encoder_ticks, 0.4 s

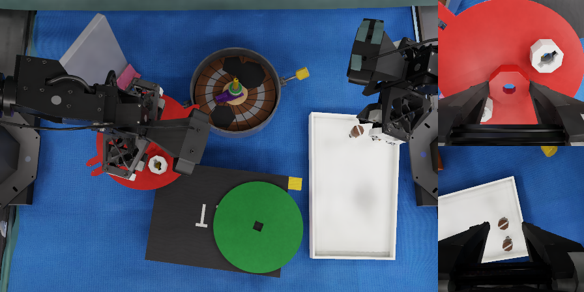R joints -15 -30 48 -1 55 -1, 66 -236 172, 8 29 -95, 96 -28 0, 37. L joints 1 -3 24 3 63 16, 14 135 143, 6 0 -100, -96 28 -5, 44. Camera -141 -7 792, 21 2 -98, 1 -100 -2
1875,1702,2588,2039,2677,2040,37,2061,2016,2322,2086,2759,2225,44

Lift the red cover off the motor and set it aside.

1875,1702,2588,2039,2677,2040,38,2004,1838,2615,2071,2635,2099,0
